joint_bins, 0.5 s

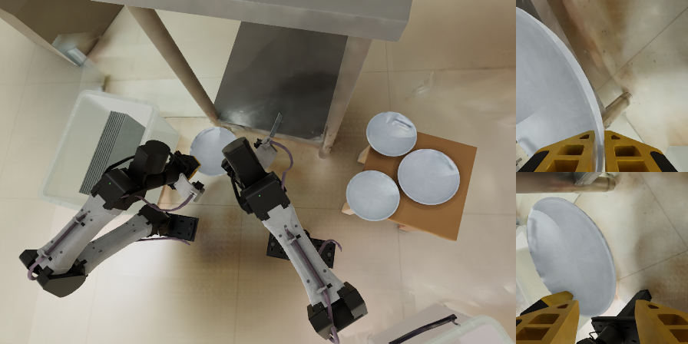R joints 41 60 59 -52 -8 77, 192 -30 415, 35 50 -79, -43 -66 -61, 36. L joints -31 46 43 -52 5 99, 187 107 367, 46 -37 -81, -61 53 -59, 3. Camera 31 -214 1126, 21 17 -96, 17 -98 -14

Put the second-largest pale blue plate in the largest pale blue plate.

127 128 128 128 126 127 101 129 128 129 127 130 129 0
